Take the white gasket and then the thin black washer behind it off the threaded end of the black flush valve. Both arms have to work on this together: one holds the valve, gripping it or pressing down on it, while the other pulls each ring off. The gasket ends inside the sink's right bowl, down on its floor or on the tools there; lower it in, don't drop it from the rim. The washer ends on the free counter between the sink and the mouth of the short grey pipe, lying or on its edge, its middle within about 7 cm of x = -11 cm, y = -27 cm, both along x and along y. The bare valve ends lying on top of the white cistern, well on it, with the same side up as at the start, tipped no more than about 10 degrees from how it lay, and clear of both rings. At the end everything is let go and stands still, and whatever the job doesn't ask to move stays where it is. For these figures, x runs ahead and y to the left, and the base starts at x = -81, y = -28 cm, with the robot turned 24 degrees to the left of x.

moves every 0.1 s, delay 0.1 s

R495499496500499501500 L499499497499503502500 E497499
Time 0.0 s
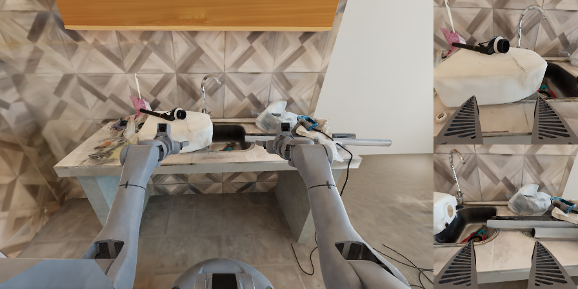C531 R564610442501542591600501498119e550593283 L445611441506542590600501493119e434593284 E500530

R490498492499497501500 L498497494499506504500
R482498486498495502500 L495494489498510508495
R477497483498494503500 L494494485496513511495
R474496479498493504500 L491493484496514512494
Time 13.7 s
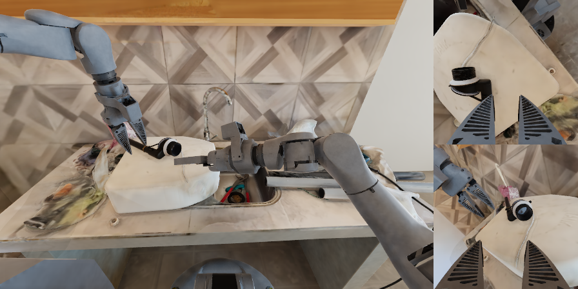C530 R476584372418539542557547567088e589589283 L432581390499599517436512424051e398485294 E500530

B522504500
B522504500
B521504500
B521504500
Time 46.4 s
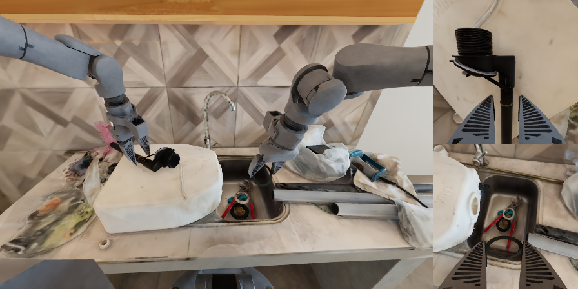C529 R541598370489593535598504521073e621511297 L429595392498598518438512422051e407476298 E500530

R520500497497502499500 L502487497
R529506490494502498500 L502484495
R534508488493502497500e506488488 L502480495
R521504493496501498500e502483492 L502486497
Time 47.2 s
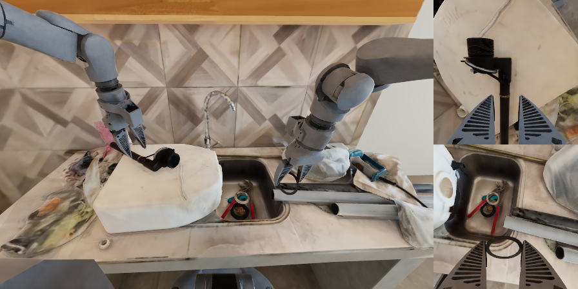C529 R562603363496597522598500519073e625506290 L428585389498598517439512422051e406471293 E500530

R520505492495501500500e500485495 L502486499
R526500496496500499500 L501486497
R531505492494500499500 L502482497
R520505494496501500500 L502487498
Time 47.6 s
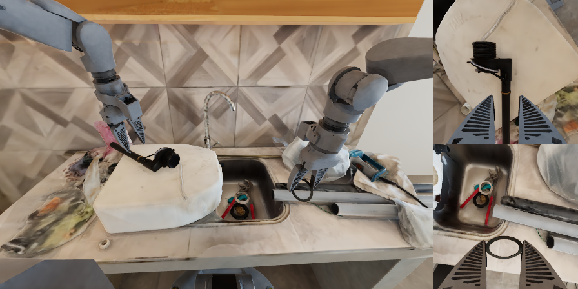C529 R572606358497599514598501518073e626503287 L429579388498598517438512422051e407468292 E500530

R518511492496501499500e500495498 L502493500e506493499
R522518488494500499500e500496499 L502497500e507494501
R526517491495500499500 L502496502
R516512494497501500500 L502497501
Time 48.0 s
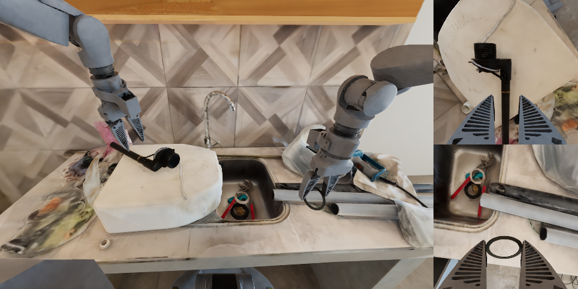C529 R582611354498600507598501518073e626503286 L429577387498598517438512422051e409466291 E500530

R507521492 L502499500
R504528493498500500500 L502499500
R502530492e500509502
R501524494
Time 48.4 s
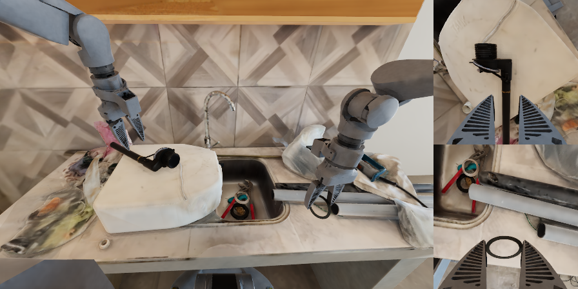C529 R586619351499600504598500518073e627507286 L429577387498598517438513422051e409466291 E500530

R500515498
R498513498
R498513498
R498512498
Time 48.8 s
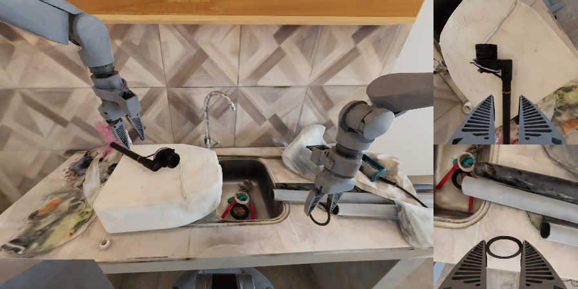C529 R586625350499600503598500518073e627509286 L429577387498598518438513422051e409466291 E500530

R498511498
R498509498
R498509498
R498509499
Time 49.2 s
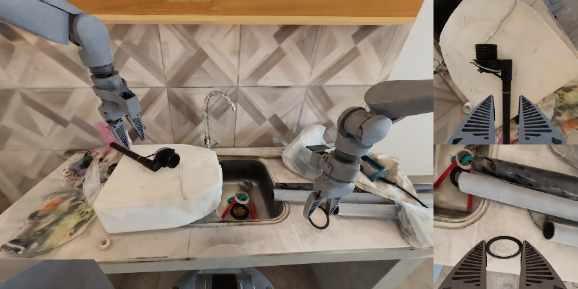C529 R586629350499600503598500518073e627510286 L429577387498598518438513422051e409466291 E500530

R498509499
R498507499
R498504499
R498502500
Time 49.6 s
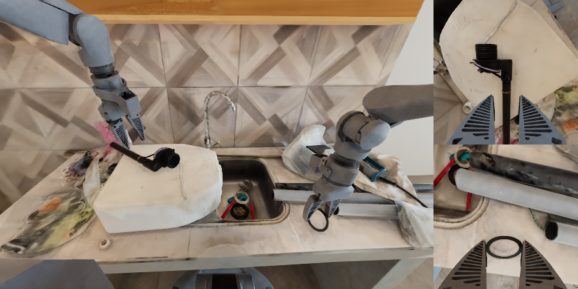C529 R586631349499600503598500518073e627511286 L429577387498598518438513422051e409466291 E500530

hold
hold
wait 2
R500503500
R500505500
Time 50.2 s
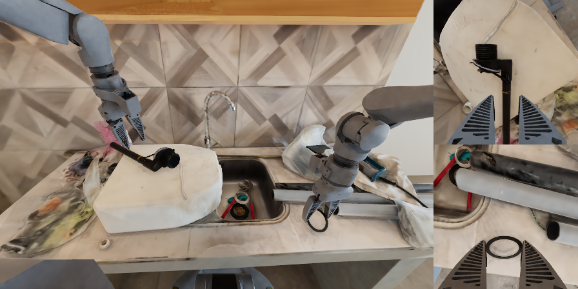C529 R586631349499600503598501518073e627511286 L429577387498598518438513422051e409466291 E500530

R500506500
R500507500
R500507501
R500506501
